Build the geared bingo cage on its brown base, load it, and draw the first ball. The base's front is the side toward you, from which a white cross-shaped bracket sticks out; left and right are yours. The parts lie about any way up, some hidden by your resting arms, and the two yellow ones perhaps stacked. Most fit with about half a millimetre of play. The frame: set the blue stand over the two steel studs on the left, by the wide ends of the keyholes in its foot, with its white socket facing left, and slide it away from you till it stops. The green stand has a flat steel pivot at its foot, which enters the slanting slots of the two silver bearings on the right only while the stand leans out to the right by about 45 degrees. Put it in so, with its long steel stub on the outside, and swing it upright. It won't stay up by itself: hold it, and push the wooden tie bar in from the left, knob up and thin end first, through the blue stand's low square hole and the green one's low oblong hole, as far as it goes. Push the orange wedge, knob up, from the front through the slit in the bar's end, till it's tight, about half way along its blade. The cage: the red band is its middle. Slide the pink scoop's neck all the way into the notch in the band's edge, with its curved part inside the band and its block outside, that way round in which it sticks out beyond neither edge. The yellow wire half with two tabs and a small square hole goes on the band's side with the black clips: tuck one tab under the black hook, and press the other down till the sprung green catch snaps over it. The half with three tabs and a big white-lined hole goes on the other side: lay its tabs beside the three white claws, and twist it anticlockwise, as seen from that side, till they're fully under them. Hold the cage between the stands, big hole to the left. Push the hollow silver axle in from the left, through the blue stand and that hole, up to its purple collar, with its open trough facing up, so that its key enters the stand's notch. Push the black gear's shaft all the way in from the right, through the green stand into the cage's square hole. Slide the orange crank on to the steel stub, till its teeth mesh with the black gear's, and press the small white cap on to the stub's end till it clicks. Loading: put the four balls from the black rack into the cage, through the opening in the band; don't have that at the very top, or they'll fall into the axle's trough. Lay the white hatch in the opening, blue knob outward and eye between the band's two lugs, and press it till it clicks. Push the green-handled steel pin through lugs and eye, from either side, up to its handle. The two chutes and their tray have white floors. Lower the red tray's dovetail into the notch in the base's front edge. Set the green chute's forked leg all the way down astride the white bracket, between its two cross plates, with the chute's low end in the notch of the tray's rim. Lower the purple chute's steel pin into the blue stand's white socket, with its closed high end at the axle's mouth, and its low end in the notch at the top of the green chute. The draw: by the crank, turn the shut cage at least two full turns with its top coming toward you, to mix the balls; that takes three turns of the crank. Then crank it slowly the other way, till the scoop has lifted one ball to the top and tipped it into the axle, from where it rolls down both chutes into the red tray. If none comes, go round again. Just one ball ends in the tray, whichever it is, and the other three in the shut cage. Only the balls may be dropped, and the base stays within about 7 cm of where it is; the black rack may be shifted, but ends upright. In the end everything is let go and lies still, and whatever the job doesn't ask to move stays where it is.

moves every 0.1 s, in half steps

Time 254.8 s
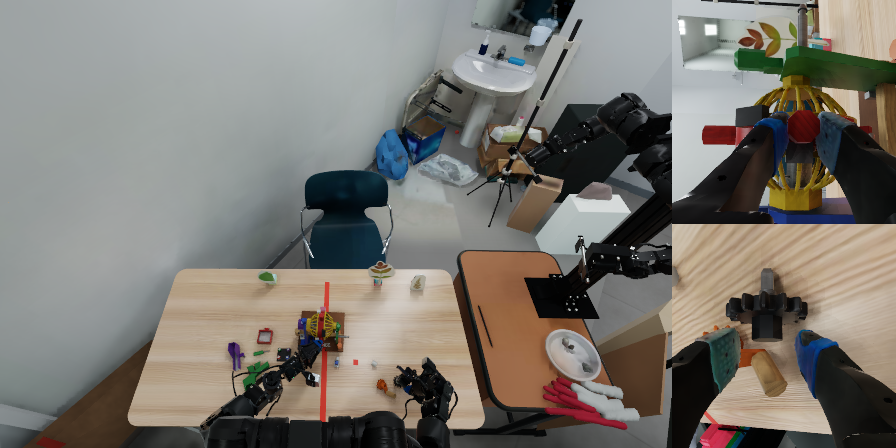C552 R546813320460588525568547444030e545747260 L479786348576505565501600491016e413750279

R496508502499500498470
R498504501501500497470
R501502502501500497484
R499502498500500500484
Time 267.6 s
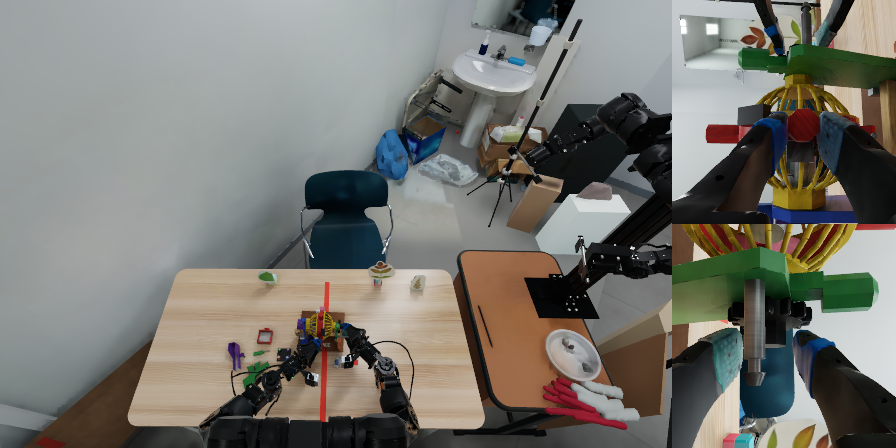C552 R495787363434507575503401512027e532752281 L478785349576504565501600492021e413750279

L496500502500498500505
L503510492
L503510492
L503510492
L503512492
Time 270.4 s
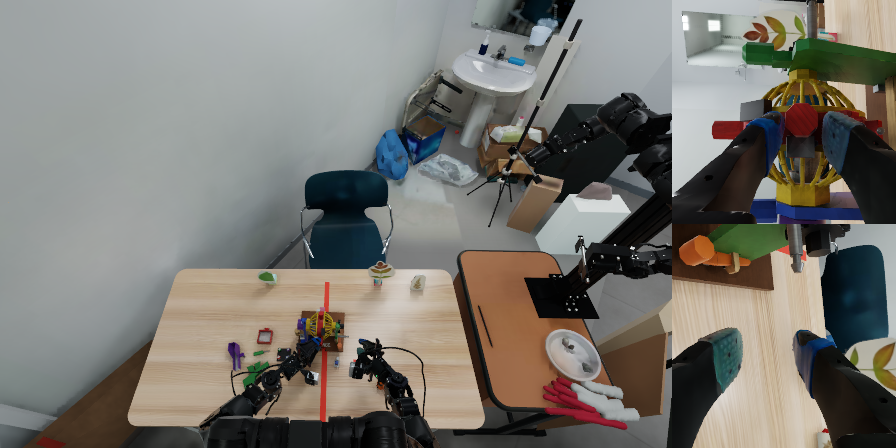C552 R510791348454546576516420558027e545747259 L478785348575504566502600492023e412749279

R541508449435534505500 L462498470
R539508450437534504500 L432494491474506498500e454476477
R539508450437532504500 L416488522452512494500e448464500
R538508453437534504500 L410478557444508493477
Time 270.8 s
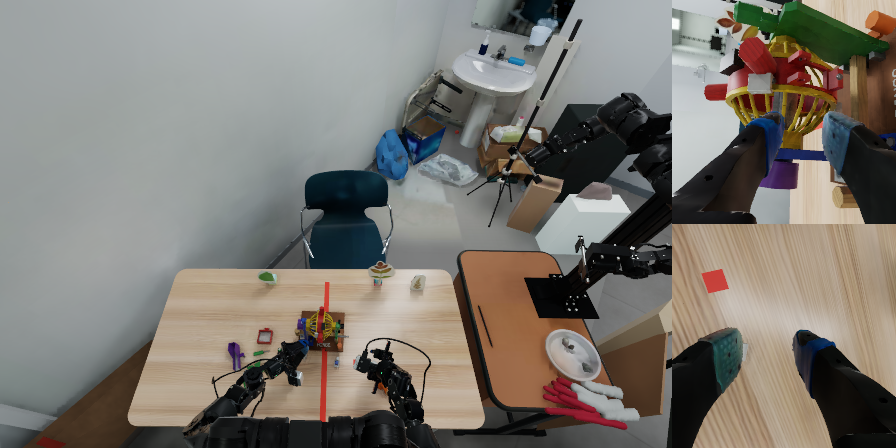C552 R519795338470578555537456582027e546745256 L465785347579518558503594466017e405745278

R538508453437534504500e541476530 L422486566439510496477
R544506454436532502500e547472545 L428498574436506500490
R547506457435532501500 L430506582436502502500
R543510457436532502500 L461510564452500503500
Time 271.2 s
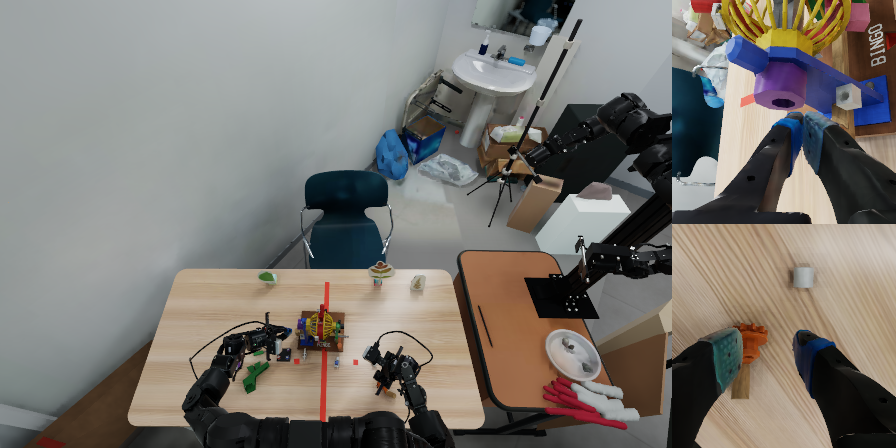C552 R527797327476595519559499581027e551742263 L451786360582541540501569427000e404739292

R545510456436534502500e526476554 L500504547470500502500
R533532469453526500500e520480546 L510506519483502502500
R525552478470516498500 L504500512494500501500
R506540486482508500500 L498500505
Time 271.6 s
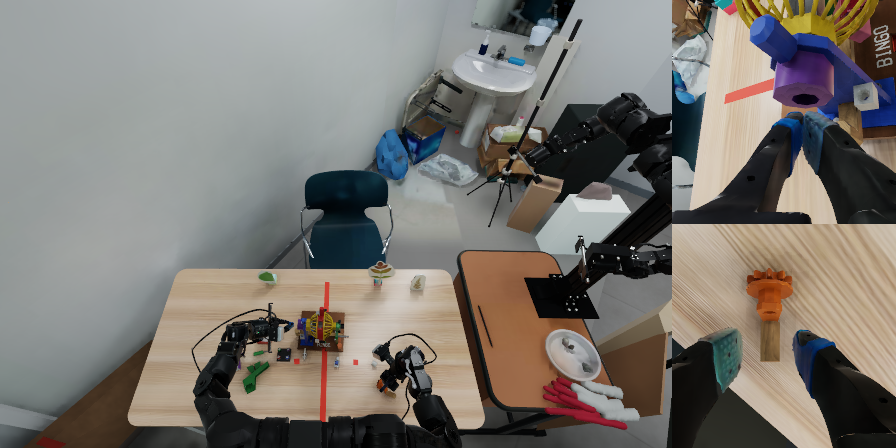C552 R533804320476597493571522567027e554740270 L453787364582546534500560420000e409737299

R500516496494504501500 L498500505
R500502504e515482512 L498498505
R499502503e521476514 L502496504
R505500502 L504496503
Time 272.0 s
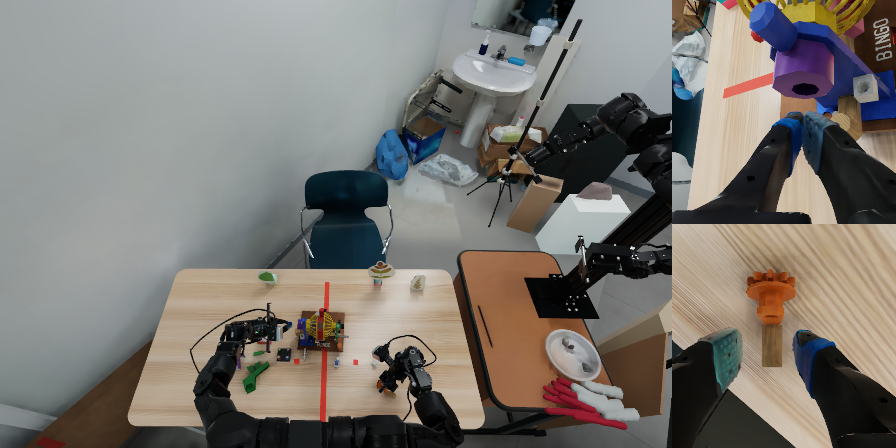C552 R533806320476597492571523566027e555738272 L452787365582546535500560420000e409737300

L504496503
hold
hold
hold
hold
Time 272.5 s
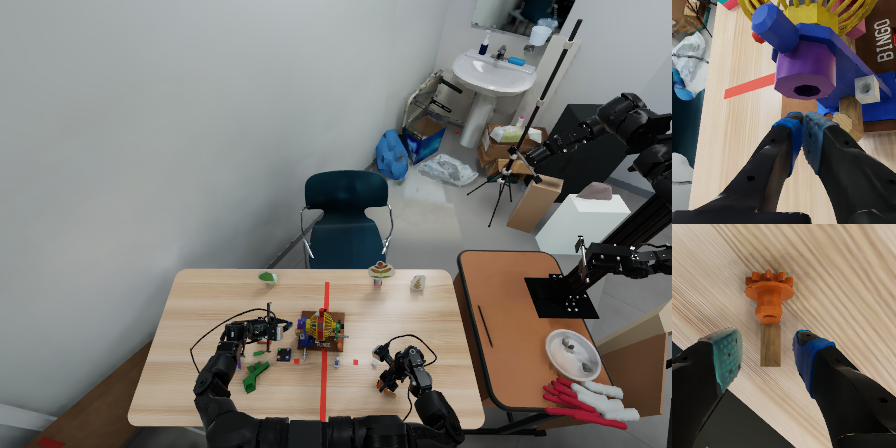C552 R533806320476597492571523566027e555738272 L452787365582546535500560420000e409737300

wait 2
R496514497
R493526495
R489528492498500501500
R491518491e502496508
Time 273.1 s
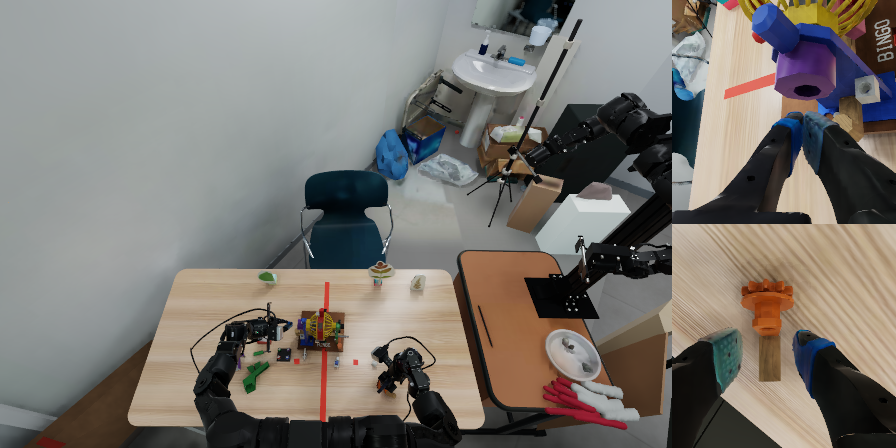C552 R532810320475597492572524565027e554739273 L452787365582546535500560420000e409737300

R494516494e506492511
R499514498
R498514501
R496516500
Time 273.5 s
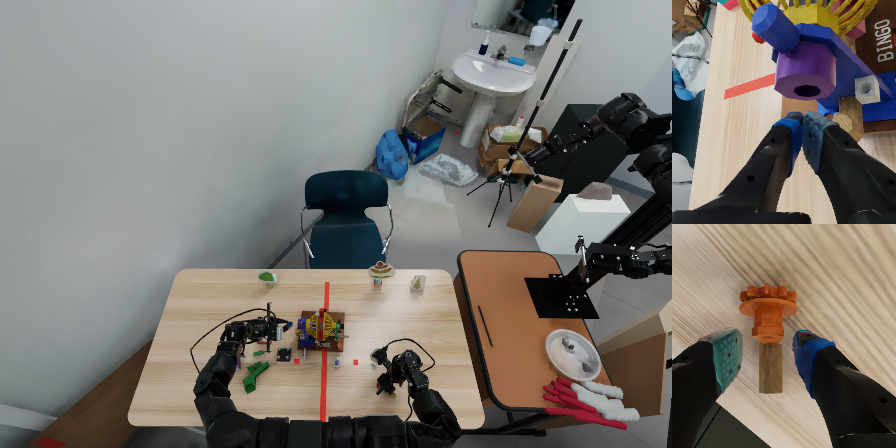C552 R532812319475597492572524565027e554738274 L452787365582546535500560420000e409737300

R493516499
R493512499e501496511
R496506500498500501473e505494509
R502500499499500498473
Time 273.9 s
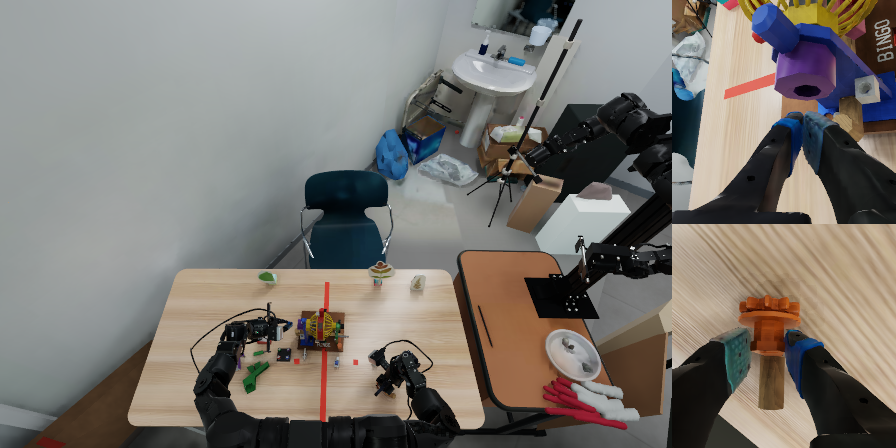C552 R530815319475596491572524565017e554738275 L452787365582546535500560420000e409737300

R503500501499500498484
R502500499500500500484
R500500500500500500484
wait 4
R500472500
R499444503503498501490
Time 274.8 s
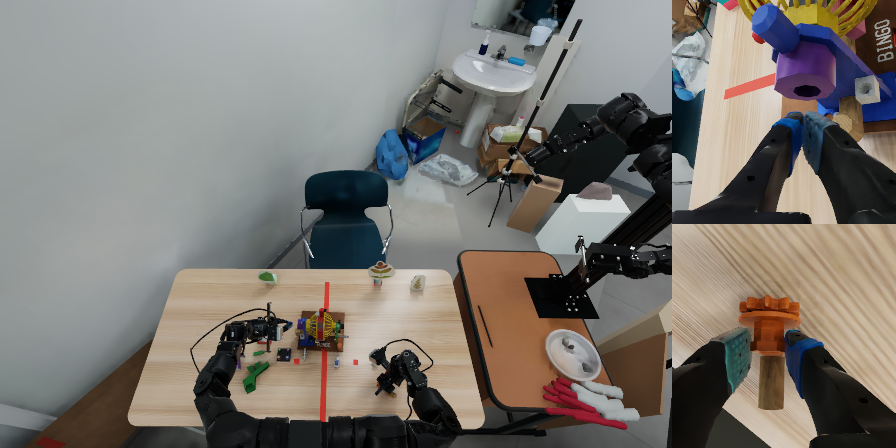C552 R531811319475597491572524565017e555737275 L452787365582546535500560420000e409737300

R487438532531480504490
R474450550553464506490
R464462551559458509490
R464468551561458508490
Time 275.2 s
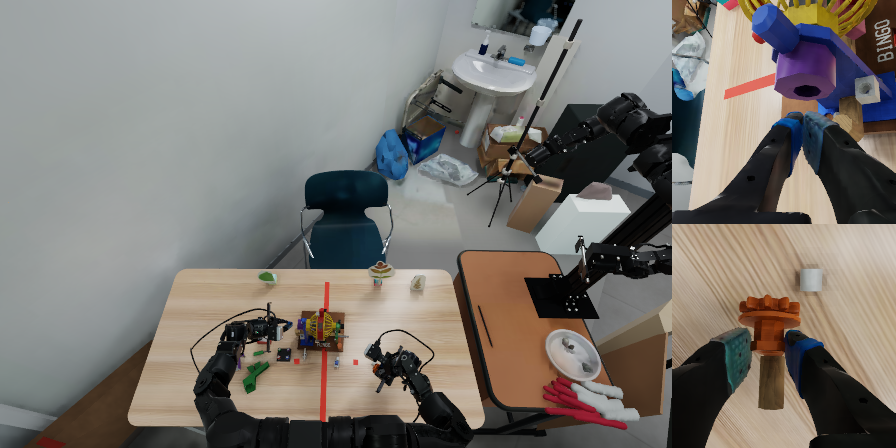C552 R526801330470593521554498584017e559732271 L452787365582546535500560420000e409737300

R465472550561458508490e515478494
R465472553559456509490e512480505
R469474553559456505490
R470470559563460508490
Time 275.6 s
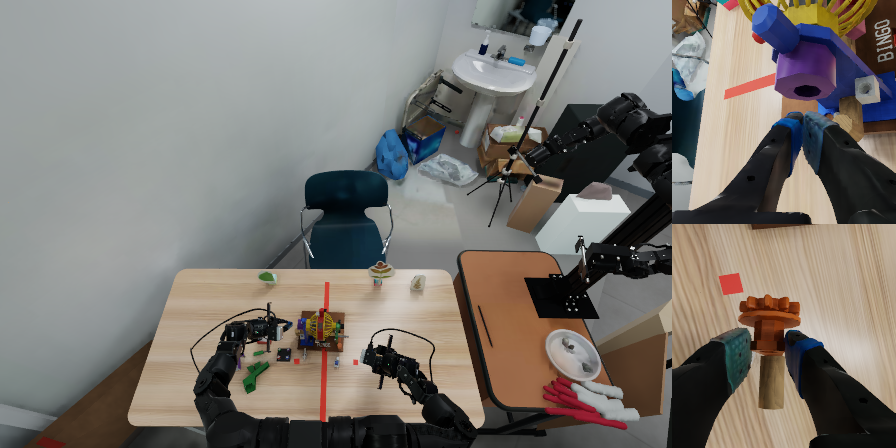C552 R518794341454575547526460588017e561730271 L452787365582546535500560420000e409737300

R468472555561460508490
R468474555560460507490
R463478549548468506490
R455484539537476505490
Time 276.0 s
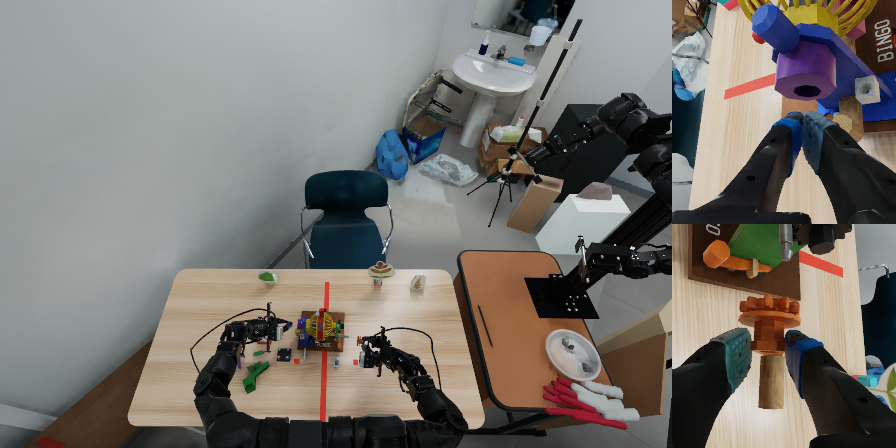C552 R511788351437551558508430571017e558734275 L452787365582546535500560420000e409737300

R467490522521486505490
R487496509507494501490
R500498504
R497498504
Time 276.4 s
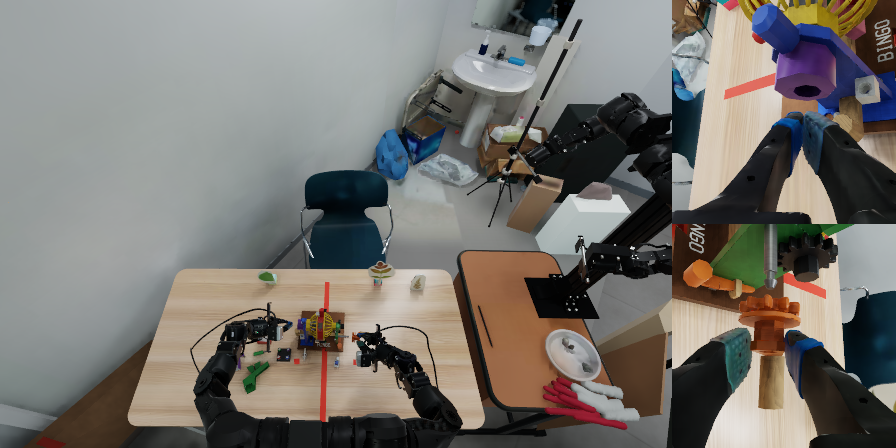C552 R508787353434547558506426567017e556736277 L452787365582546535500560420000e409737300

hold
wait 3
R494500501
R487500500500498500490
R488500499
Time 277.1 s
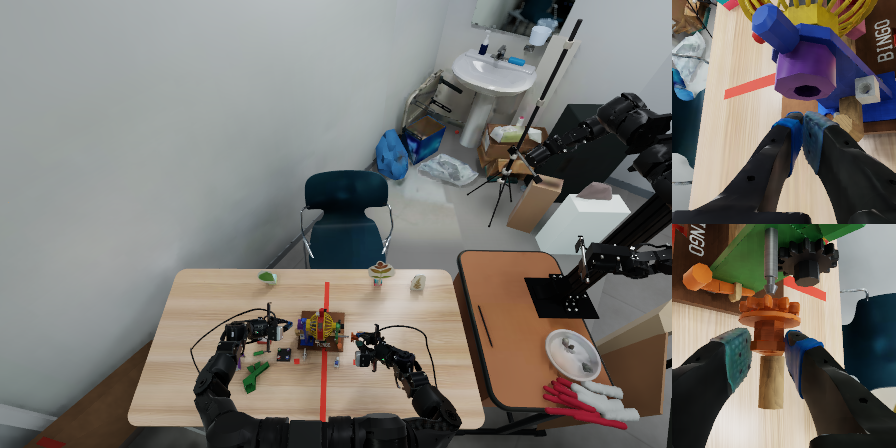C552 R506788353434547558505426567017e555736277 L452787365582546535500560420000e409737300

R494500501
R494500501498498501490
R494500501
R496498502
